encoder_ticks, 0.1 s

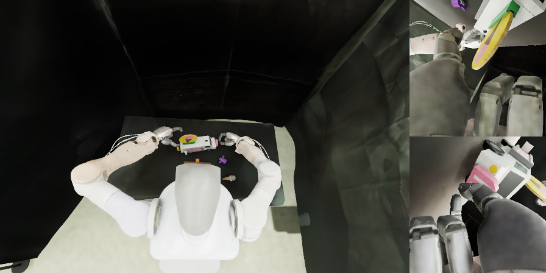R joints 69 -37 -16 49 -53 0 26, 529 -149 31, -11 78 -62, -98 2 20, 6, tips -39 -90 193, -38 -101 192, -22 -78 98, -3 -80 91, 16 -86 80. L joints 99 -62 -27 101 -70 -9 6, 467 133 199, 0 -60 -80, 99 -13 9, 87, tips -57 50 198, -57 153 197, -25 79 97, -3 80 94, 15 86 83. Camera -11 -22 1219, 44 -1 -90, 1 -100 2
2828,1631,1863,2607,1441,2051,2349,6,-39,-90,193,-38,-101,192,-22,-78,98,-3,-80,91,16,-86,80,3174,1341,1743,3196,1253,1950,2113,87,-57,50,198,-57,153,197,-25,79,97,-3,80,94,15,86,83

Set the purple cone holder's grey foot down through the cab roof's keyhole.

2828,1631,1863,2607,1441,2051,2349,6,-39,-90,193,-38,-101,192,-22,-78,97,-3,-80,91,16,-86,80,3228,1380,1768,3201,1229,2000,2121,79,-56,52,198,-56,150,198,-25,78,97,-3,80,93,15,86,83
